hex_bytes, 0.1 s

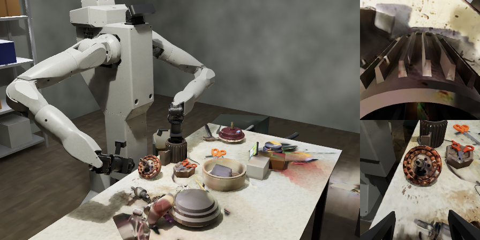R -235 748 1470, 34 43 83, 93 -1 -38, 60. L -21 834 1849, 0 100 1, -1 -1 100, 32. Camera 908, 0 34 94, 100 0 0

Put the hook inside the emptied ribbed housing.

800800800800800800546800800800800800800898
